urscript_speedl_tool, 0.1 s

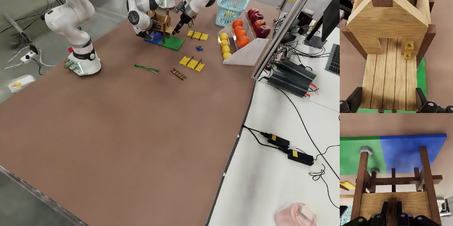R -52 726 1271, 32 56 76, -92 -1 39, 14. L 87 753 1279, -49 85 17, 37 2 93, 79. Camera 862, 5 82 58, 100 -6 0

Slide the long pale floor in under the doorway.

speedl(in_tool([0.000, 0.000, 0.000, 0.00, 0.00, 0.00]), a=5) # right
rq_move(216) # right
speedl(in_tool([0.019, 0.001, 0.011, 0.01, 0.04, 0.00]), a=5) # left
rq_move(63) # left
